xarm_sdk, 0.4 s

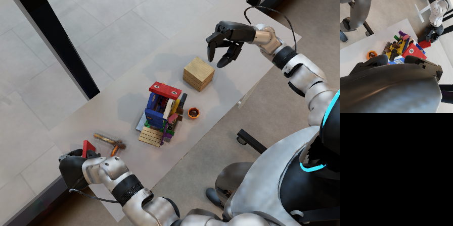R 302 -172 223, -12 81 -57, 54 54 65, 28, tips -20 70 129, -22 105 124, -51 43 53. L 417 242 93, 52 -47 -72, 68 73 1, 9, tips 19 75 123, 13 85 122, 47 33 51. Camera 134 191 719, 28 -30 -91, -73 -68 0
right.set_servo_cartesian([302.1, -172.0, 223.5, 131.1, -30.0, 164.7])
right.set_gripper_position(236)
right.move_thumb(-20.3, 70.0, 129.1)
right.move_index(-21.8, 104.7, 123.7)
right.move_middle(-50.6, 42.7, 53.3)
left.set_servo_cartesian([417.4, 241.7, 92.7, 179.2, 44.1, 136.6])
left.set_gripper_position(78)
left.move_thumb(18.6, 74.8, 122.9)
left.move_index(13.3, 85.4, 121.8)
left.move_middle(47.2, 33.2, 50.8)

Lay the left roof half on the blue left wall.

right.set_servo_cartesian([302.2, -171.8, 223.6, 131.2, -29.9, 164.7])
right.set_gripper_position(212)
right.move_thumb(-20.4, 69.4, 129.2)
right.move_index(-22.0, 105.1, 123.8)
left.set_servo_cartesian([416.0, 242.5, 96.1, 179.2, 44.8, 136.8])
left.set_gripper_position(0)
left.move_thumb(18.6, 74.6, 123.0)
left.move_index(13.3, 85.6, 121.9)
